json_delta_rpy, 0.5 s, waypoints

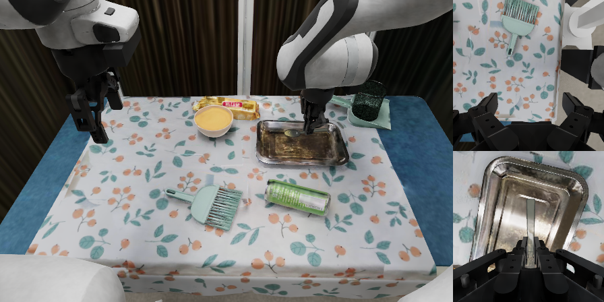R 554 -168 87, 0 1 -100, -97 -26 -1, 8. L 323 246 305, -4 -1 -100, -100 -2 4, 85. Camera -72 14 657, 68 5 -73, 4 -100 -2

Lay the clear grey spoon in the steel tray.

{"right": {"position": {"x": 14.3, "y": 6.6, "z": -41.5}, "rotation": {"roll": -0.7, "pitch": 0.2, "yaw": -1.6}, "grip": 0.00}}
